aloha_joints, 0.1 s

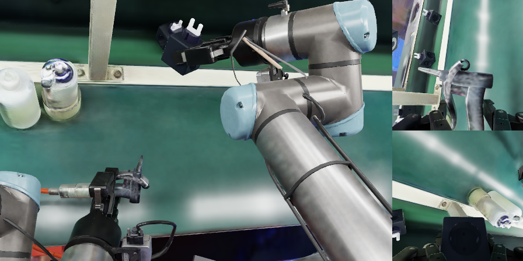R joints -61 -83 -126 -37 125 -11, 403 -60 235, 2 67 -75, -74 51 44, 59. L joints -167 -84 -149 -21 140 -179, 147 -7 135, 79 0 -61, -58 -32 -75, 55. Camera -5 0 862, 38 -16 -91, 23 -94 27
[-2.916, -1.467, -2.593, -0.374, 2.452, -3.116, 0.62, -1.065, -1.445, -2.198, -0.646, 2.180, -0.185, 0.67]

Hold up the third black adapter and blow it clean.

[-2.916, -1.467, -2.593, -0.374, 2.452, -3.116, 0.16, -1.271, -1.656, -2.099, -0.487, 2.196, -0.337, 0.21]
